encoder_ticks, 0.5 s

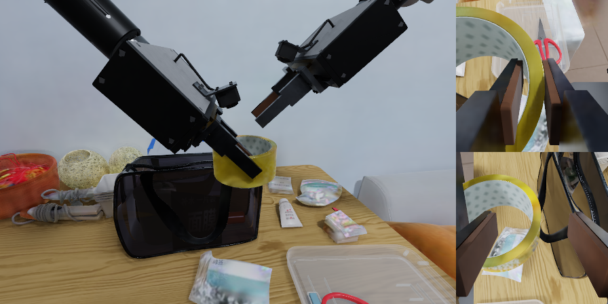R joints 38 76 9 -70 140 76 -21, 439 -46 316, -3 70 -72, 100 1 -3, 44. L joints -46 82 -14 -91 -133 60 -7, 362 -22 271, 1 -71 -71, -100 -1 0, 11. Torso joints 237. Base. Camera 119 1 389, 92 1 -39, 2 -100 1
2486,2907,2145,1248,3646,2918,1811,44,1521,2982,1884,1013,534,2732,1966,11,237,0,0,2048

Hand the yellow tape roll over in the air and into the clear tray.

2490,2922,2137,1243,3632,2911,1814,36,1521,2982,1884,1012,534,2732,1966,0,237,0,0,2048
